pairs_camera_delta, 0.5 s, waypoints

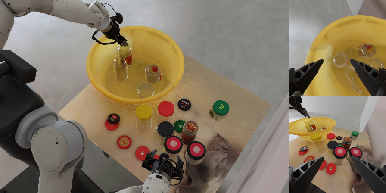R 79 227 1092, 21 -35 91, 97 22 -14, 82. L -122 -281 1428, 38 25 89, 60 66 -45, 82. Camera 1248, 0 -52 -85

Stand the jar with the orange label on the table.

L: position x=+9 y=+16 z=-2 rotation rx=+0.4 ry=-2.4 rz=+1.4
